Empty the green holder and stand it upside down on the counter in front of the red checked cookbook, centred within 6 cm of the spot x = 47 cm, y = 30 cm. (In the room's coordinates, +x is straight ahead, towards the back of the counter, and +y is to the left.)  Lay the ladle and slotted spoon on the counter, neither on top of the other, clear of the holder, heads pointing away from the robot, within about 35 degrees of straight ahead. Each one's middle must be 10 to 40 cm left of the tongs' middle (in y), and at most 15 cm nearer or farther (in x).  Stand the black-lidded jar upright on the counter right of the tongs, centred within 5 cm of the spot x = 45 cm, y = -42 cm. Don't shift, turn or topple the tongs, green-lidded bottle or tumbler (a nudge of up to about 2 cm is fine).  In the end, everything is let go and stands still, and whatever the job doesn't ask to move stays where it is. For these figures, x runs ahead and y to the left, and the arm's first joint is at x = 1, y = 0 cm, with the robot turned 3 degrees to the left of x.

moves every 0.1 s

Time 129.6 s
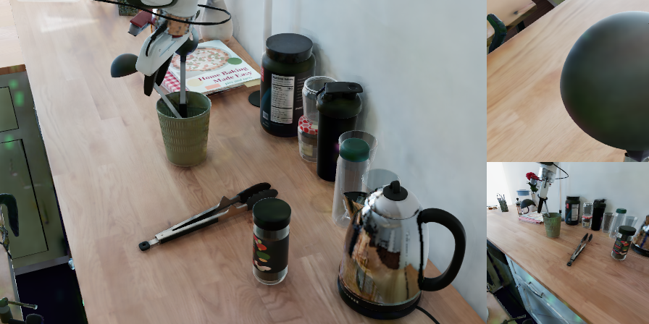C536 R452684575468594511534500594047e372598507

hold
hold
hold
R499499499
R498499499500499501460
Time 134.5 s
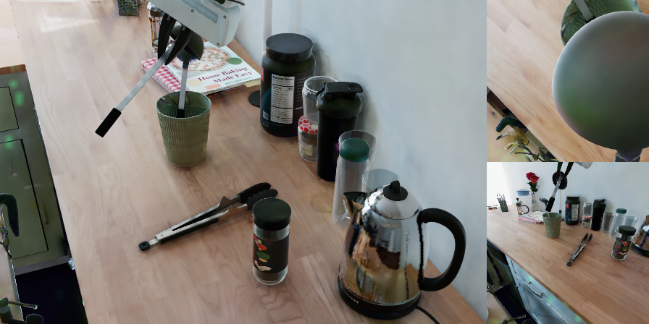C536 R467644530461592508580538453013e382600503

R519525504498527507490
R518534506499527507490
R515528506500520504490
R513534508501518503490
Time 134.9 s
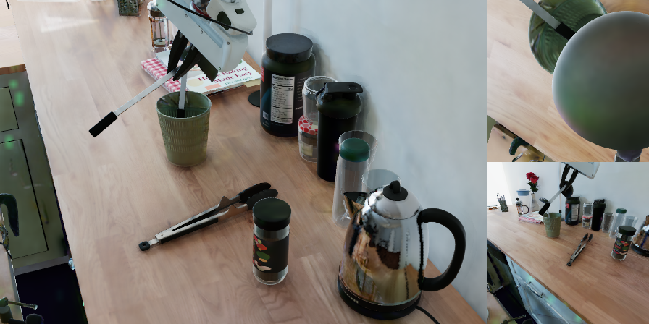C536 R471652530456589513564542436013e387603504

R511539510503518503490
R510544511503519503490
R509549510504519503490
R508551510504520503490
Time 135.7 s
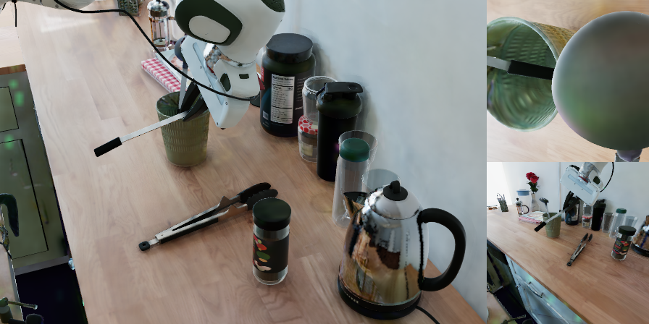C536 R475677533453584527539547421013e390604504

R507544510503519503490
R506537508503515502490
R506539507503515502490
R507541508502516502490
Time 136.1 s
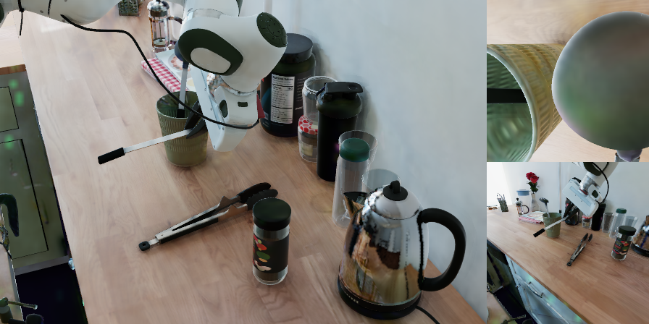C536 R476689534454582534527549417013e392606504

R507542508502517502490
R506534507502514502490
R504531505502511501490
R504526504502509499490
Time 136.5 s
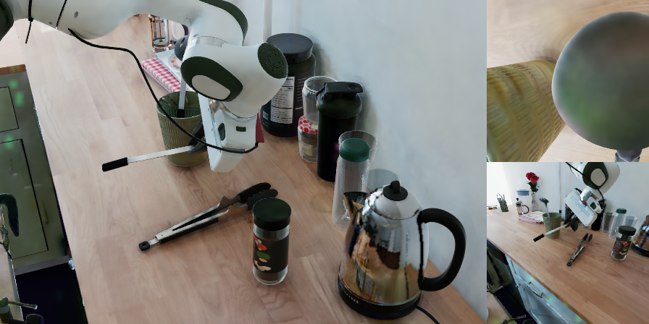C536 R477700535454580538517550415013e395608504

R504523504501508499490
R503520504501507499490
R503517504501507499490
R503515504501506498490
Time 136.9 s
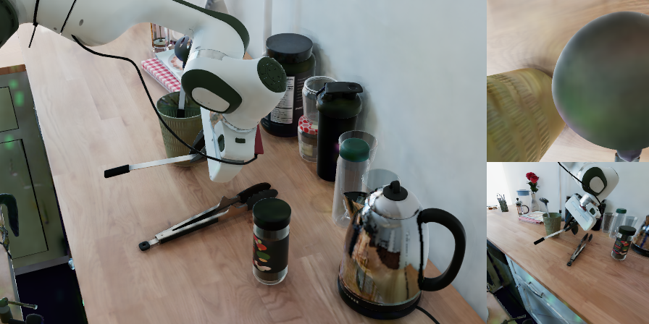C536 R477705535454580540514550415013e396609505

R503513504501506498490
R503512504502505498490
R502512504502505498490
R502513503502504498490
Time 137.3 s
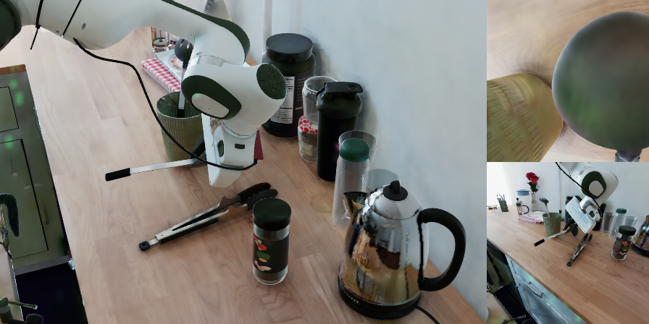C536 R477708535455580540513551415013e397609505

R502510503501504498490
R502507503502503497490
R503505503502503497490
R503503503502503497490
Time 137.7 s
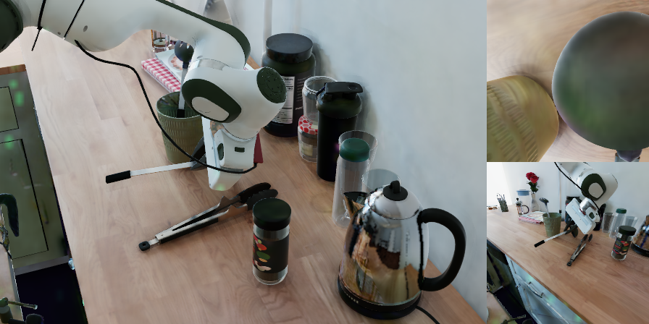C536 R477709535455580540512550414013e398609505

R502503503502503497490
R502503503502503497490
R501502503502502498490
R499500502
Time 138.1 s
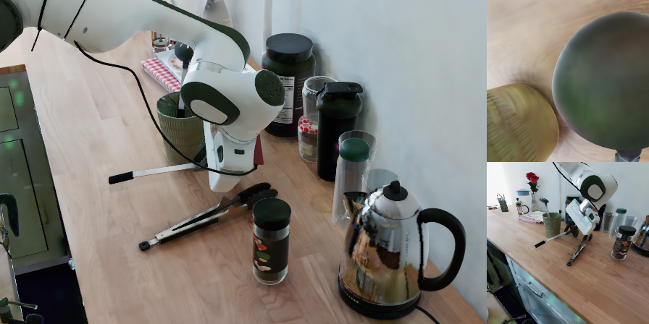C536 R478711536457580542512551415013e398609505

R498498501
R498498500
R498497500
R498497500
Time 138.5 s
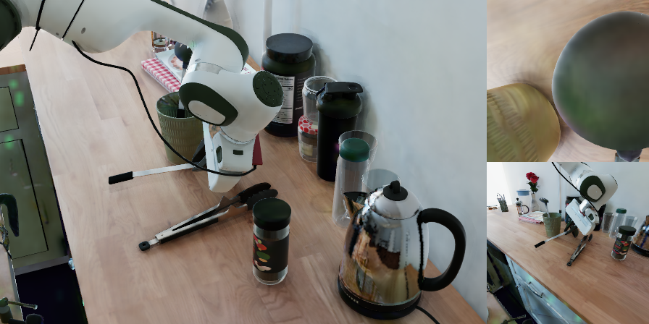C536 R478710536457580543512552415013e397609505

R499498500
hold
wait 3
R501506500
R501510500
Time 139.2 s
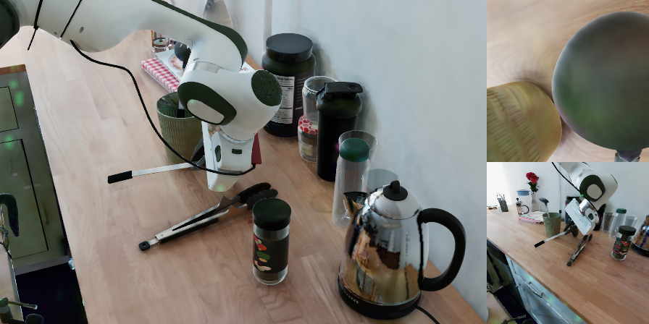C536 R478710536458580543512552415013e396609505

R501510500
R501508501
R502506501499500500534
R502506501499500500534
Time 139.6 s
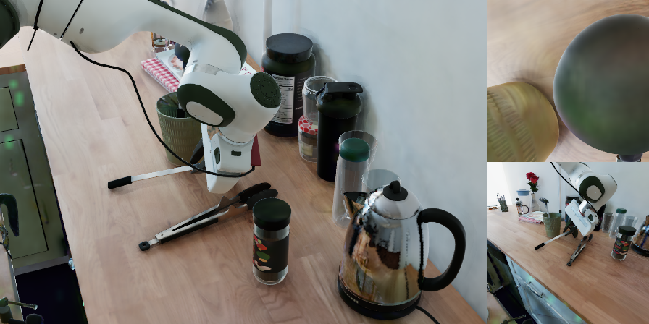C536 R477711536458580543512552415030e397609505

R502506501499500500526
R502504500500500500507
R502503500
hold
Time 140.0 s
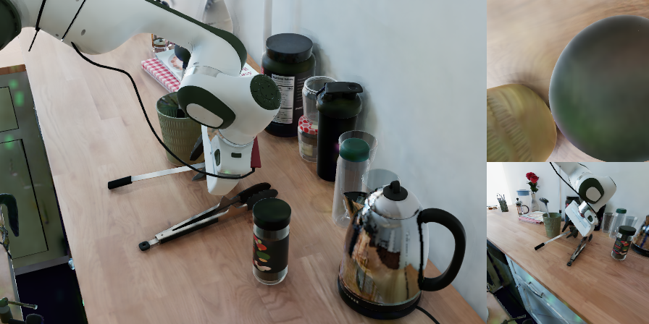C536 R477713536458580543512551415046e397609505

hold
R503492498
R505484496
R510465491
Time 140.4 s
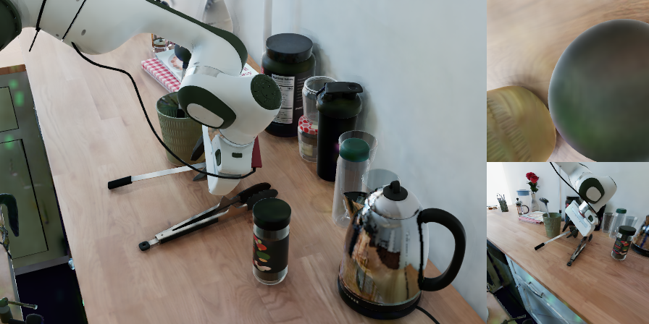C536 R479712536459580543512551415046e397609505

R512448486
R507441486499496498500
R501442486498492496500
R490454490496487492500
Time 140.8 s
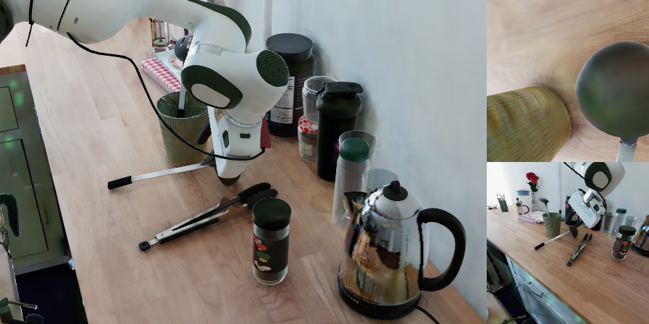C536 R483698533461582543517552416046e395607503

R481466494495482489500
R474476498495479486500
R470481501495477485500
R469485502495477483500
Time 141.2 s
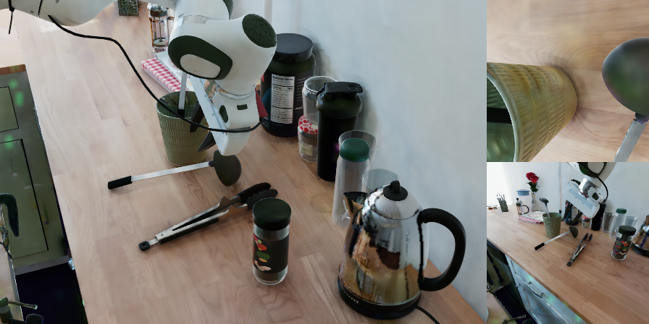C536 R479691534465588533540546421046e387603502

R469485501495477482500
R468485500496478482500
R468485499496478482500
R470482502497478482500
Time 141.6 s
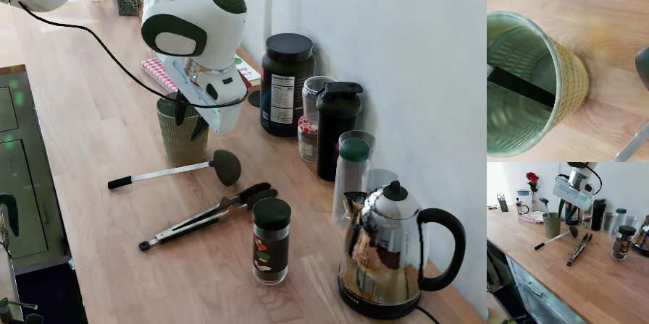C536 R474687536475594524563535431046e375598500

R472480505498477481500
R476475512501477481500
R480471517502477482500
R484466523504478483500
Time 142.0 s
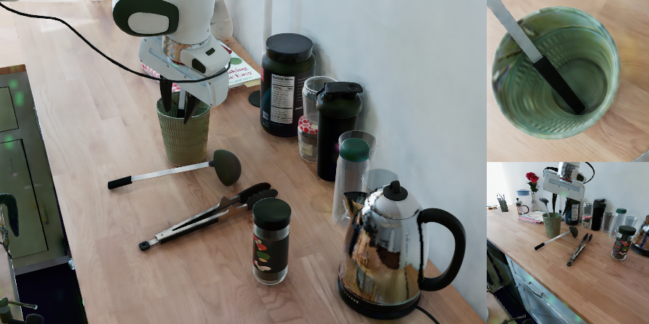C536 R469679542487597522582524447046e364595497

R488463528505478483500
R491461531506478483500
R492461534507478483500
R493461534507478484500
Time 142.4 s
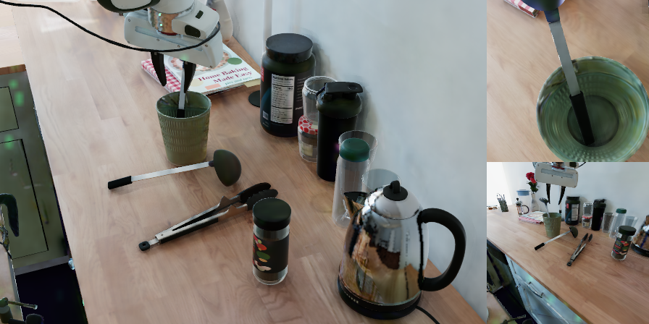C536 R468667552498596527594511468046e357594494

R493462535508479485500
R494469528507483489500
R496475521505487491500
R498485511503492495500
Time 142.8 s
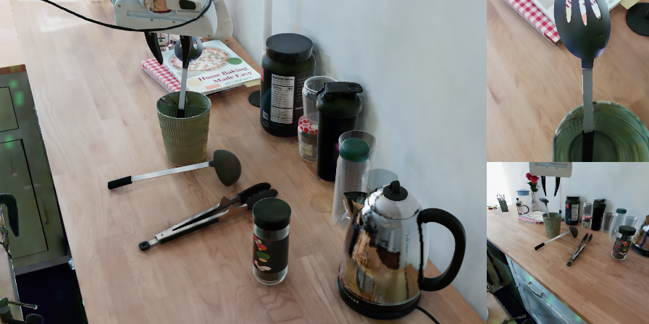C536 R467659560504595532599502484046e353594493

R499491506502495497500
R499495503501497499500
R499496502
R499496502
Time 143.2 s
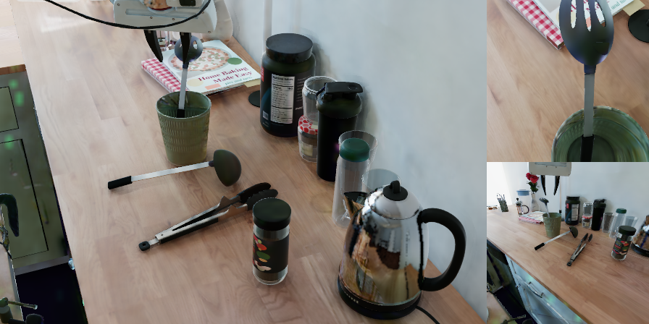C536 R467658561504594533599500486046e353594493

R499496502
R499496502
R500496501
R500498499
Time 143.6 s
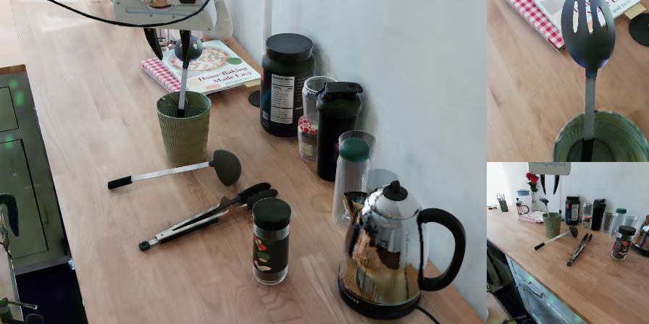C536 R467657562505594533599500487046e353594493

R500499498
R499500498
hold
hold
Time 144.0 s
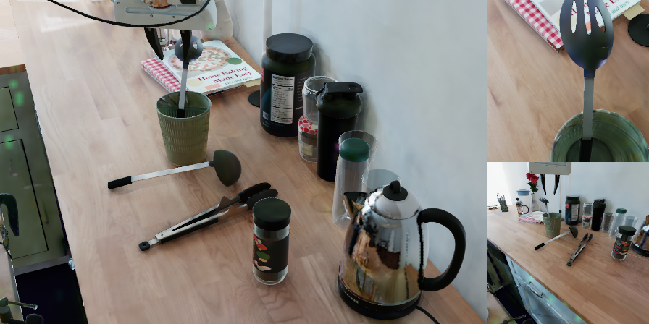C536 R467657561505594534599500487046e353594492

hold
hold
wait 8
R501505506
R502509512
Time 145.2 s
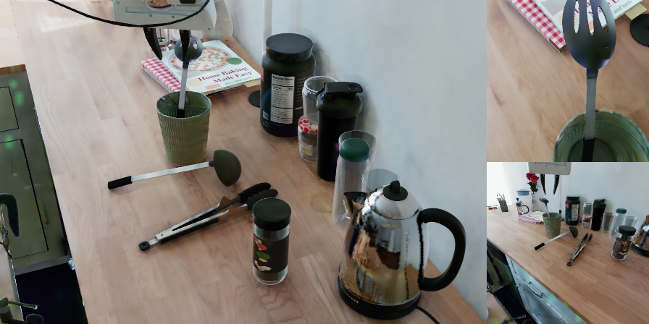C536 R466657562504594534599500488046e354594493

R503518524
R505527534
R509533541
R511538544
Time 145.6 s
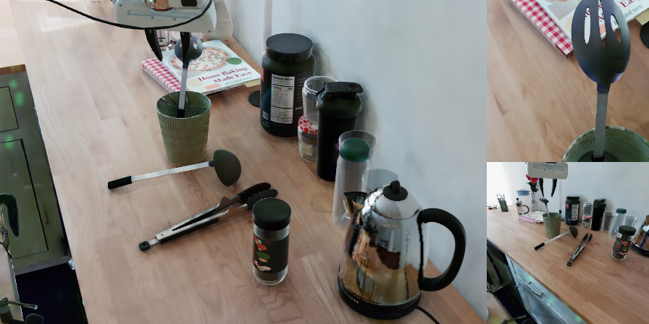C536 R466662569502594534599501490046e356594495

R511540544500503498500
R511539541500503498500
R510530530500503498500
R509528523500503499500
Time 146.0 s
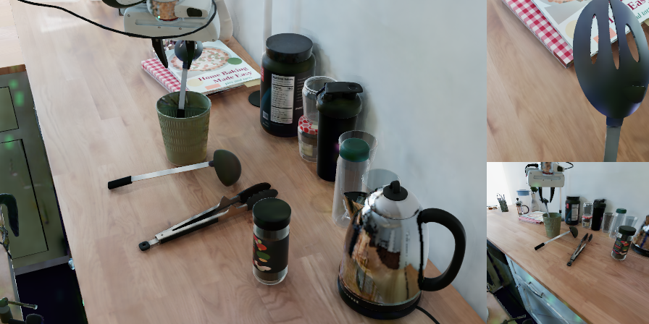C536 R467672580502594533599501490046e362595500

R508526518501503499500
R508526516501503498500
R507525514501503498500
R505523513500503498500
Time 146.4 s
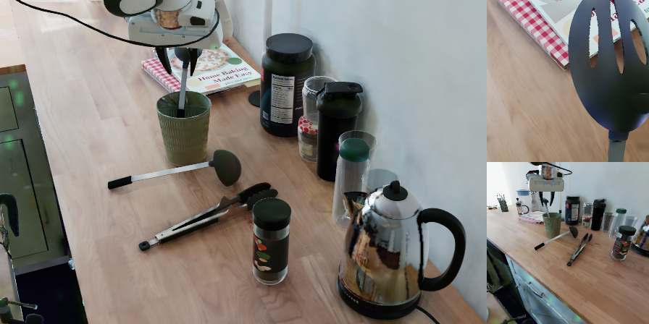C536 R468678583502594533599502489046e365595502

R504520512500503498500
R504517510501503498500
R504515510501503498500
R504515509501502498500
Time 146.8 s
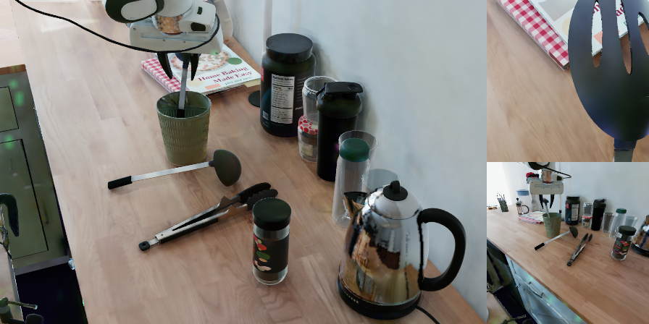C536 R468681584502594534599502488046e366596503

R504515508
R504515508
R504513507
R504510507
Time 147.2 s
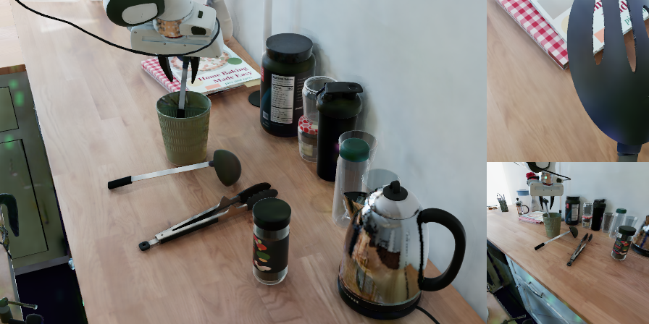C536 R468684585502594534599502488046e367596504

R504508506
R504507506
R504506505
R504506505
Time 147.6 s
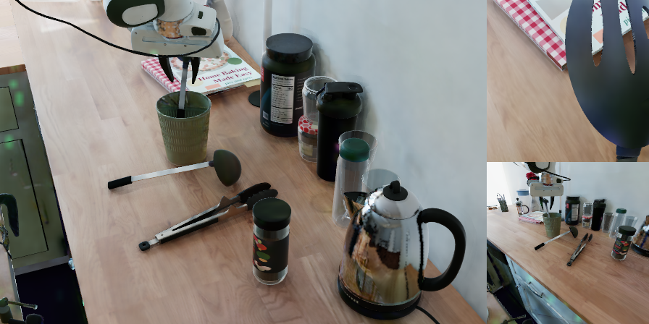C536 R469684586503594534599501488046e367596504

R503506504
R502505502
R501503500
hold
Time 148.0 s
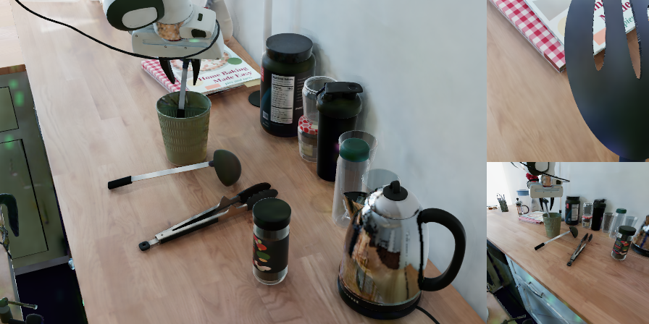C536 R469686587504594534599500488046e367596505

R501499498
R501498498
R500498499
hold
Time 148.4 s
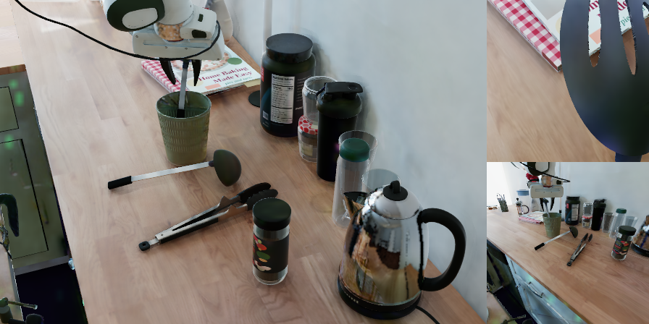C536 R470686586505594534599500487046e367596505

R499498500
R499498500
hold
hold
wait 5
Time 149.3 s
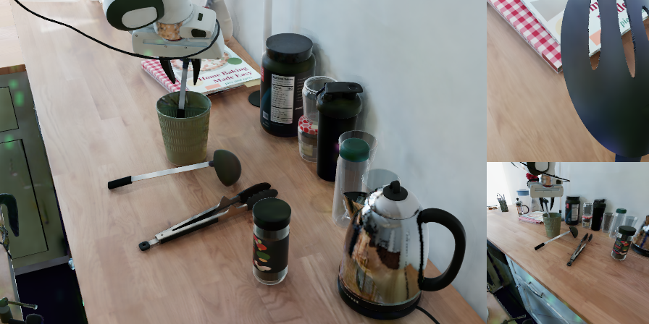C536 R470685587505594534599500487046e367596505

hold
hold
R499501500499500501460
R499501500499500501460
R499501500499500501468
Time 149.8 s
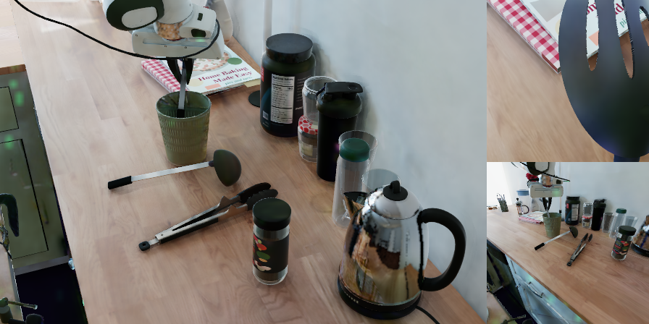C536 R470685587505594534599500487013e367596505

R499501500499500500488
R499501500499500500489
R499501500499500500489
R500493502
R500486504
R501466511
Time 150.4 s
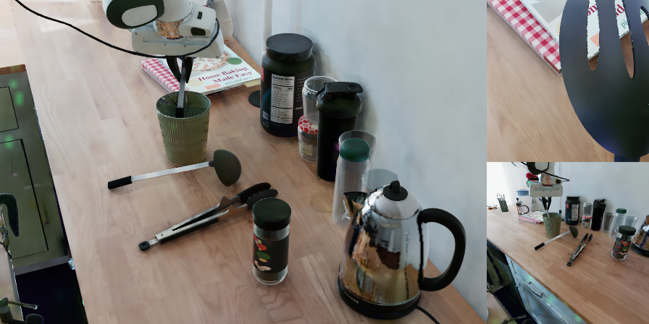C536 R469684588504594534599501486013e367596505

R504448516
R506431521
R507423523
R507425522499501499490
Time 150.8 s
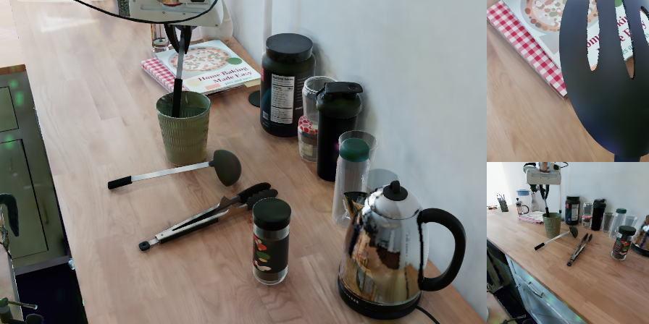C536 R469665593504594534599501486013e366596505

R507430521498502500490
R504444514495505501490
R503457510492507501490
R500474503488511502490
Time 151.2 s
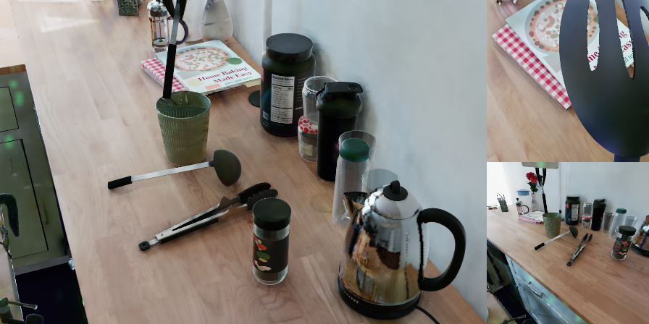C536 R467648595504595530598501481013e367596506

R497487498486514503490
R496502495484517504490
R496512494483518505490
R501527498484518506490
